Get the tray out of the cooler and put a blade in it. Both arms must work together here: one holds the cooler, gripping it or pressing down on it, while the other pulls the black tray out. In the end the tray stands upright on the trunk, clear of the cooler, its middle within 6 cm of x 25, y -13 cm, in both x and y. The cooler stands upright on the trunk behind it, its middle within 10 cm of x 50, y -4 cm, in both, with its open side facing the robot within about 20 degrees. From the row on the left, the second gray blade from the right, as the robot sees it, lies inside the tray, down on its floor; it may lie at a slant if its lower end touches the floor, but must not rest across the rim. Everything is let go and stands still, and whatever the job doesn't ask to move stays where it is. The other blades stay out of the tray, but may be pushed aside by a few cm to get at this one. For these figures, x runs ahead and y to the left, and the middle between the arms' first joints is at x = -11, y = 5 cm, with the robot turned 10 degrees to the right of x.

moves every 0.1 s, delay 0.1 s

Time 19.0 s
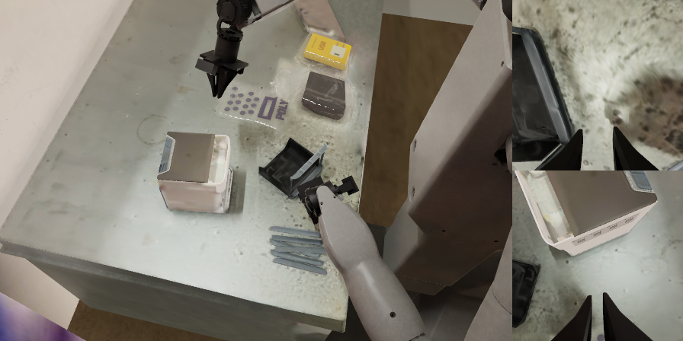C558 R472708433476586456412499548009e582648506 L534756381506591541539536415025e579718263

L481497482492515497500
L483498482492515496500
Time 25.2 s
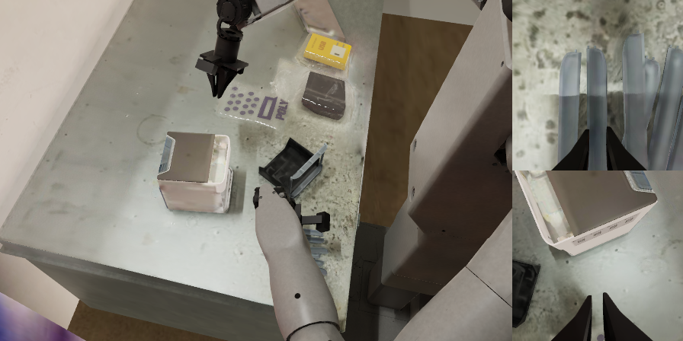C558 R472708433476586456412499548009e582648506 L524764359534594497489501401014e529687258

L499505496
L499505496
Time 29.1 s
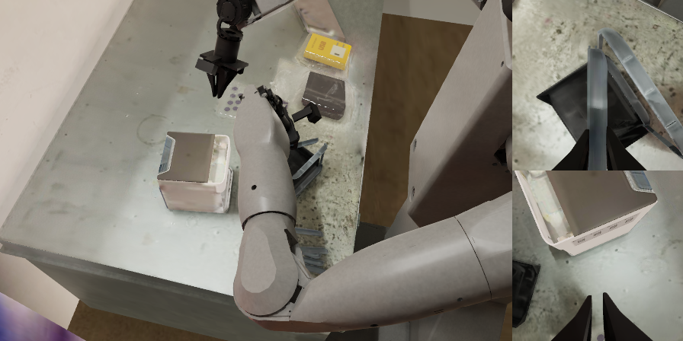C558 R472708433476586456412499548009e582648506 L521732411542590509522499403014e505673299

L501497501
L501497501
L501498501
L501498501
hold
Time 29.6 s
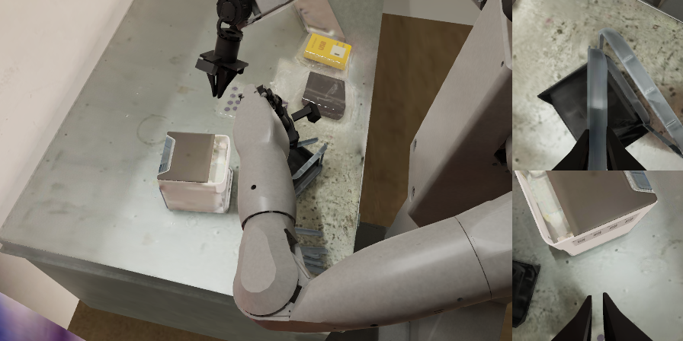C558 R472708433476586456412499548009e582648506 L521732412542590509523499403014e505673299

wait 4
L500507500
L500515501
L501527501
L501536501
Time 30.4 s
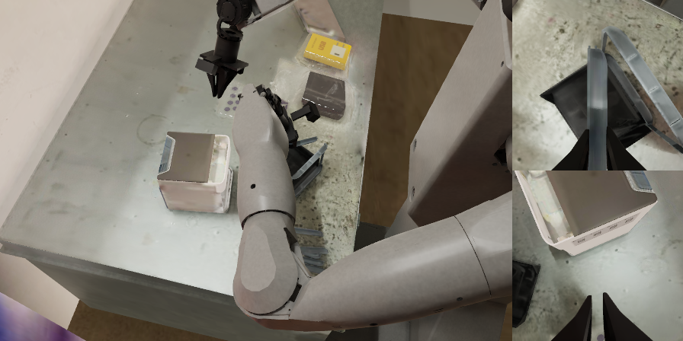C558 R472708433476586456412499548009e582648506 L520733413542590510523500403014e505673300

L505536499
L505534500500501499490e513523505
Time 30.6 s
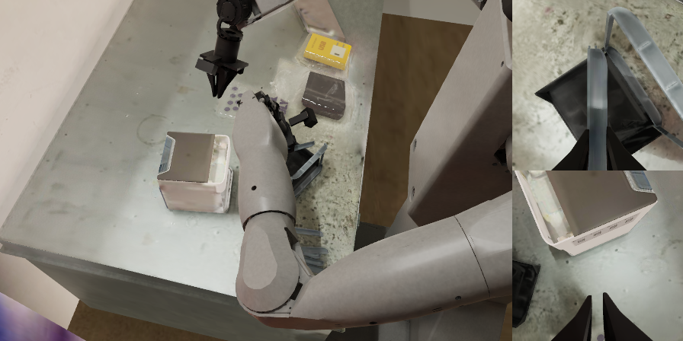C558 R472708433476586456412499548009e582648506 L520740413542590510523500403014e507676300

L502530502e514523505
L503528502
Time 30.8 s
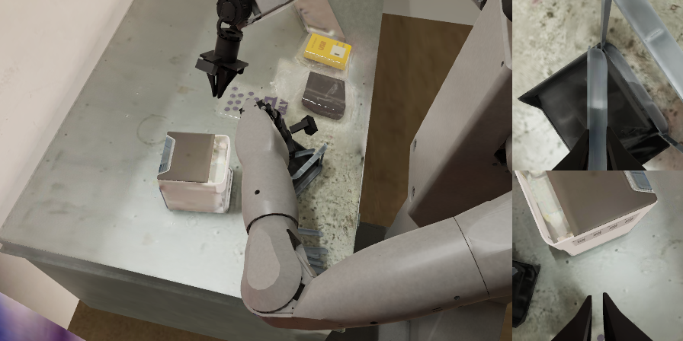C558 R472708433476586456412499548009e582648506 L520746413542590509522500402014e509679301

L504522499
L502517500
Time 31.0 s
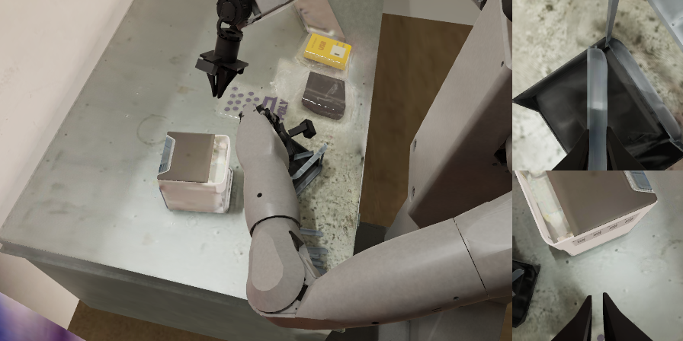C558 R472708433476586456412499548009e582648506 L521751413542590510522500402014e511682302

L501515500
L501514501e509512503
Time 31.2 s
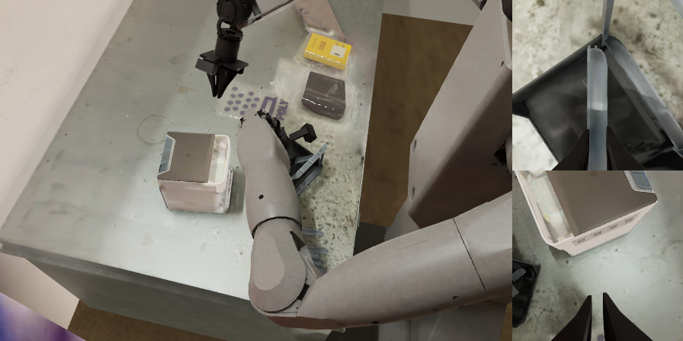C558 R472708433476586456412499548009e582648506 L521754413542590509522500402014e512684302

L501512500e509512503
L504512499
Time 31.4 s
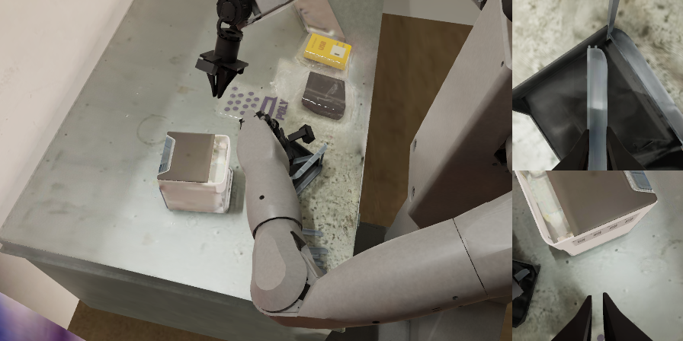C558 R472708433476586456412499548009e582648506 L520756413541590510522501402014e513685303

L504511498
L502509499
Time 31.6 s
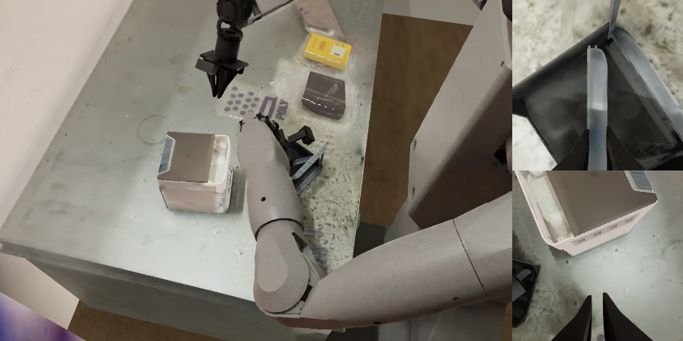C558 R472708433476586456412499548009e582648506 L520758413542590510522500402014e514687303

L501509500
L501509500
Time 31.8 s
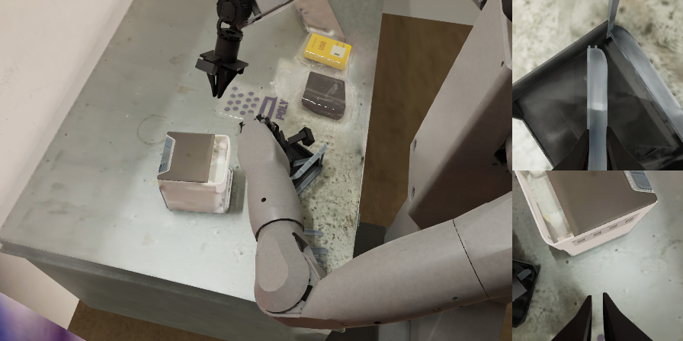C558 R472708433476586456412499548009e582648506 L520759413542590510522500402014e514687303

L502506499
L502504499e505506501
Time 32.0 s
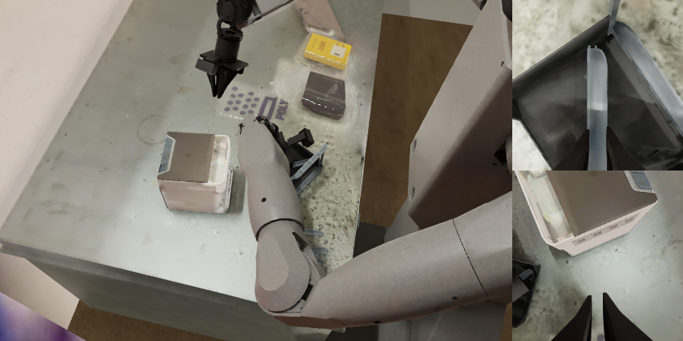C558 R472708433476586456412499548009e582648506 L520760413542590510522500402014e514688303

L501502499e504505501
L503503499
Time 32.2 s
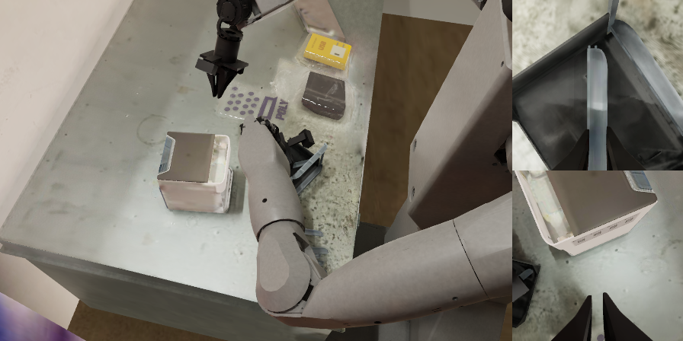C558 R472708433476586456412499548009e582648506 L520761413542590510522500402014e515688303

L502502499
L501501499
